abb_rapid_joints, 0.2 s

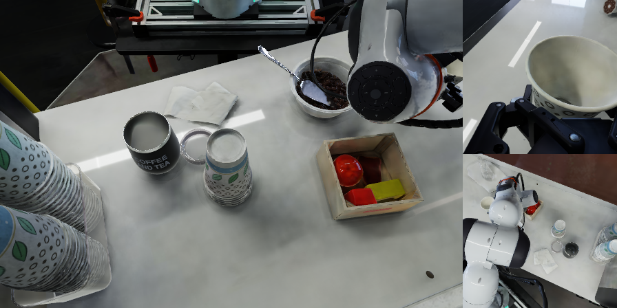R joints 4 30 26 -123 55 122 39, 346 411 82, -54 67 -52, 79 62 -2, 77. Camera 745 21 532, -46 -1 -89, 0 100 -2
MoveAbsJ [4.2,30.2,25.9,-122.8,55.0,122.0,39.1], vmax, fine, tool0;
g_MoveTo 77.4;

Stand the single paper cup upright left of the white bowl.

MoveAbsJ [4.5,33.9,25.7,-120.8,54.6,122.4,36.8], vmax, fine, tool0;
g_MoveTo 77.8;
